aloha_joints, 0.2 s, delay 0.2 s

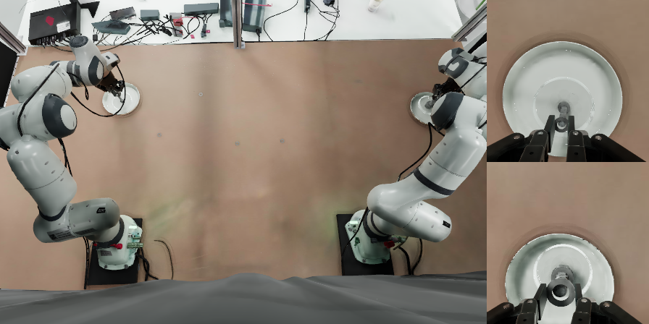R joints -29 41 -6 -87 6 128 -39, 583 -933 92, 0 0 -100, 1 -100 0, 36. L joints 13 32 -8 -105 7 137 1, 644 595 82, -1 1 -100, 1 -100 -1, 18. Camera -143 -3 1309, 33 0 -95, -2 -100 -1
[0.222, 0.556, -0.137, -1.830, 0.119, 2.384, 0.009, 0.21, -0.515, 0.723, -0.113, -1.520, 0.109, 2.239, -0.684, 0.41]

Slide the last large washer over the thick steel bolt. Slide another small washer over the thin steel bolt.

[0.220, 0.571, -0.135, -1.820, 0.122, 2.388, 0.006, 0.00, -0.514, 0.725, -0.113, -1.541, 0.111, 2.264, -0.683, 0.00]
